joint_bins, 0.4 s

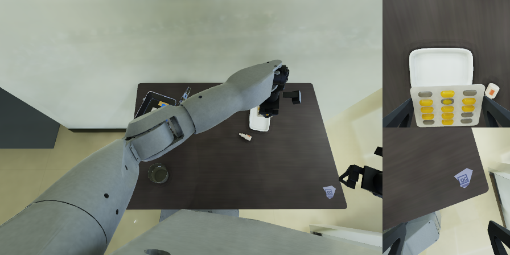R joints 59 -65 -29 127 -122 -47 -59, 279 -448 205, 9 -2 -100, -25 -97 0, 89. L joints 42 3 -62 -67 -30 46 72, 556 -197 131, -2 -25 -97, -100 7 1, 74. Torso joints -186. Base. Head 8 69. Camera 153 67 826, 37 5 -93, 13 -99 0

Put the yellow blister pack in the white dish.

128 128 128 128 128 128 128 252 130 103 124 177 111 125 118 201 128 128 128 128 128 128
